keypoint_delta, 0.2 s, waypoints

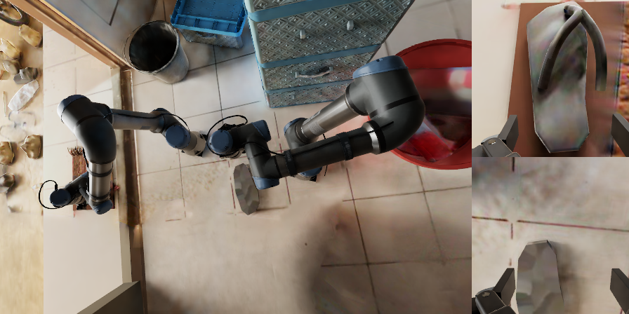R -198 923 120, -2 100 1, 97 2 23, 88. L -1121 988 -99, -50 86 -6, -12 0 99, 88. Camera 1123, -22 97 11, 97 23 0

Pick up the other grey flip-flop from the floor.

R503571452514499467508497487 L500499500500500500500500500
